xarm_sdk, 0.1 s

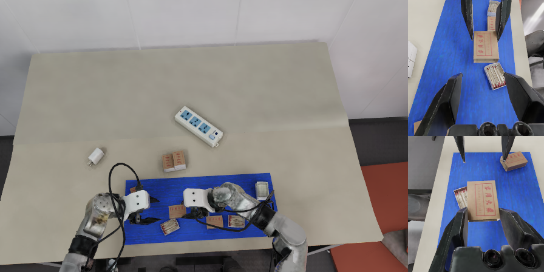R 279 68 73, -10 76 -64, 99 12 -1, 36. L 273 148 91, 9 -77 -63, -99 -14 2, 49. Camera 60 19 1020, 44 -1 -90, 0 -100 1
right.set_servo_cartesian([278.8, 68.4, 73.0, -179.0, -50.2, 96.1])
right.set_gripper_position(375)
left.set_servo_cartesian([272.5, 148.4, 91.2, 178.0, -50.6, -80.4])
left.set_gripper_position(514)

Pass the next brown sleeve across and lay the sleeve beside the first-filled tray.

right.set_servo_cartesian([271.7, 88.7, 66.4, -179.2, -49.4, 94.9])
right.set_gripper_position(369)
left.set_servo_cartesian([265.8, 172.2, 100.8, 178.8, -51.7, -75.1])
left.set_gripper_position(518)
